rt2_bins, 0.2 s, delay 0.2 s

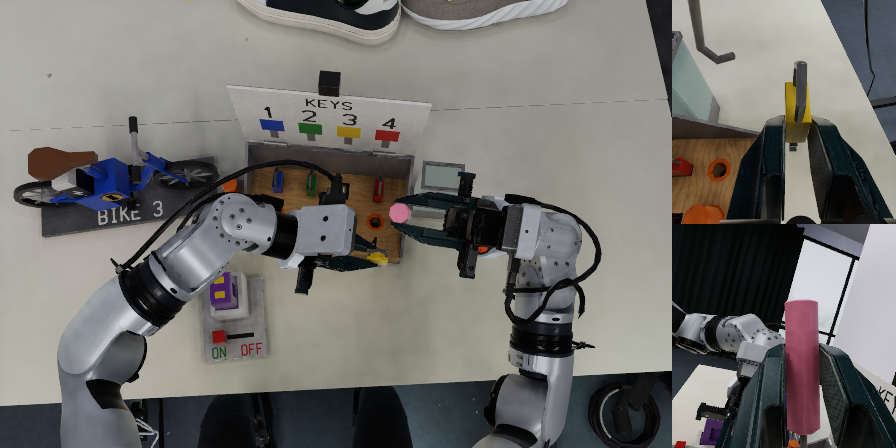R 295 -117 276, 6 92 39, 94 -19 29, 18. L 281 -89 150, -13 -86 -49, -99 15 -1, 12. Camera 133 -46 835, 27 -1 -96, -3 -100 0

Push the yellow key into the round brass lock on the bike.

0 128 122 112 103 141 115 255 128 128 128 128 128 128 255
